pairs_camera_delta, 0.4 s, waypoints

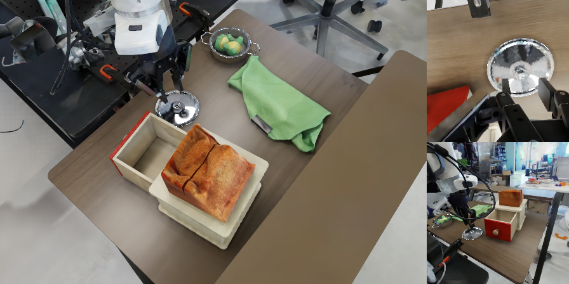R -89 -105 690, 12 56 82, 73 -61 31, 38. Camera 629, 0 -45 -89

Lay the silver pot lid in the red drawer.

position x=+7 y=+14 z=+27 rotation rx=+0.2 ry=-0.2 rz=+0.0 grip=-1
